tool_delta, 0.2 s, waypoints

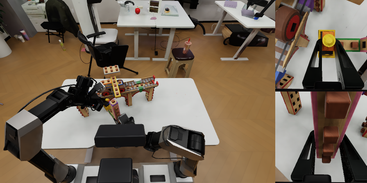R -105 644 321, -61 26 75, 78 0 63, 31. L -174 583 394, 54 72 44, 63 1 -78, 17. Camera 804, 1 78 63, 100 -1 0

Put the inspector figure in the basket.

R500500500500500500469 L492500506500500500483
